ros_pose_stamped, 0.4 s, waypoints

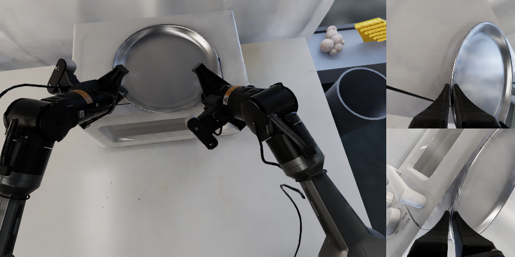R 451 -87 279, 55 30 -78, 58 53 62, 5. L 480 106 280, 57 -34 -75, 39 -69 61, 5. Camera 197 -30 781, 34 -4 -94, -11 -99 0
right_pose: {position: {x: 0.4514, y: -0.0866, z: 0.2792}, orientation: {x: 0.402, y: 0.853, z: 0.269, w: 0.194}}
right_gripper: {position: 0.0050}
left_pose: {position: {x: 0.4800, y: 0.1064, z: 0.2804}, orientation: {x: 0.889, y: 0.291, z: 0.234, w: 0.266}}
left_gripper: {position: 0.0048}

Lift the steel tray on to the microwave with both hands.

right_pose: {position: {x: 0.4534, y: -0.0868, z: 0.2732}, orientation: {x: 0.393, y: 0.858, z: 0.263, w: 0.198}}
right_gripper: {position: 0.0000}
left_pose: {position: {x: 0.4860, y: 0.1057, z: 0.2744}, orientation: {x: 0.889, y: 0.289, z: 0.239, w: 0.264}}
left_gripper: {position: 0.0000}
